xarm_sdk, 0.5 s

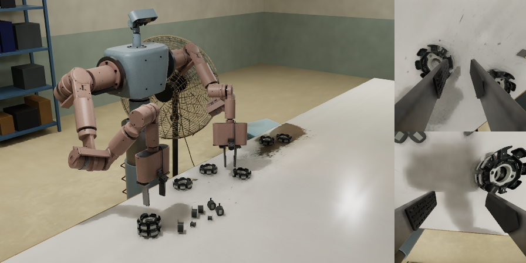R 428 -420 91, 1 -2 -100, 0 -100 2, 82. L 479 43 62, 14 -20 -97, -80 -60 1, 34. Camera 1332 -1479 851, -53 78 -34, 83 56 0
right.set_servo_cartesian([428.1, -419.9, 91.5, 178.9, -0.7, 0.0])
right.set_gripper_position(850)
left.set_servo_cartesian([478.6, 42.9, 62.2, 179.6, -14.3, -52.9])
left.set_gripper_position(357)

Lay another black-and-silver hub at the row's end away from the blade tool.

right.set_servo_cartesian([426.1, -418.9, 89.5, 178.9, -0.7, 0.0])
left.set_servo_cartesian([496.3, 47.8, 61.5, 180.0, -15.1, -44.4])
